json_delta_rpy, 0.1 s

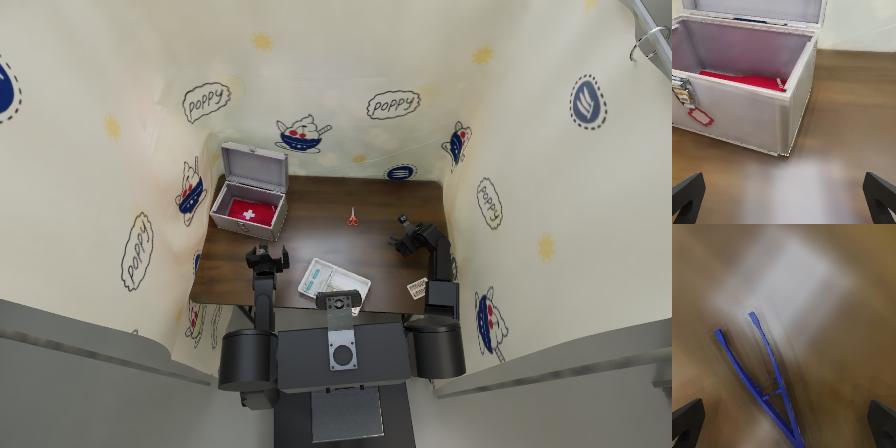R 471 -298 34, 31 23 -92, 59 -81 0, 97. L 439 226 121, 93 -1 -38, -1 -100 -1, 99. Camera -112 20 1296, 48 -3 -88, -7 -100 0

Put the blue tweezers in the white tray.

{"right": {"position": {"x": -0.5, "y": -0.4, "z": -3.1}, "rotation": {"roll": -0.2, "pitch": 0.1, "yaw": 0.0}, "grip": 0.91}}
